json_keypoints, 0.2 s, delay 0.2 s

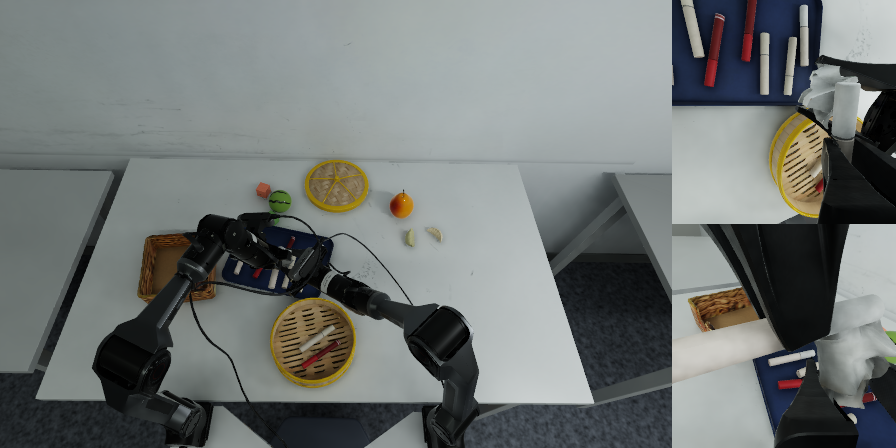R 353 86 168, 54 80 -26, 84 -54 9, 44. L 313 105 222, 16 -34 -93, -17 -93 32, 14. Camera -103 -31 1045, 54 -1 -84, 1 -100 2
{"right": {"points": [287.7, -9.5, 199.8, 326.4, 103.4, 165.6, 379.5, 69.0, 171.2]}, "left": {"points": [293.8, 145.7, 333.0, 309.9, 88.6, 227.3, 315.6, 120.4, 216.5]}}

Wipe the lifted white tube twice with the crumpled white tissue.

{"right": {"points": [296.6, -47.1, 182.5, 344.1, 62.5, 151.0, 390.8, 28.4, 156.3]}, "left": {"points": [296.1, 156.4, 330.2, 313.1, 109.6, 220.5, 316.1, 128.5, 214.7]}}
